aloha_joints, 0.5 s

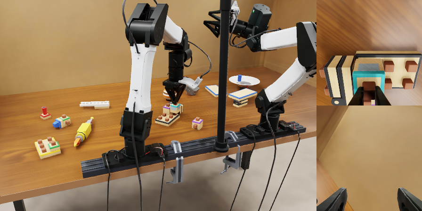R joints -2 51 33 41 -48 -18, 280 -132 389, 64 72 25, 53 -66 54, 51. L joints -43 105 76 -61 0 96, 239 19 83, 1 -1 -100, -64 77 -1, 12. Camera -722 420 517, 87 -30 -40, -33 -95 -1
[-0.751, 1.826, 1.330, -1.061, -0.008, 1.674, 0.13, -0.044, 0.888, 0.576, 0.708, -0.838, -0.314, 0.53]

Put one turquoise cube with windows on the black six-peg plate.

[-0.743, 1.838, 1.339, -1.055, -0.013, 1.685, 0.01, -0.044, 0.888, 0.576, 0.708, -0.838, -0.314, 0.54]
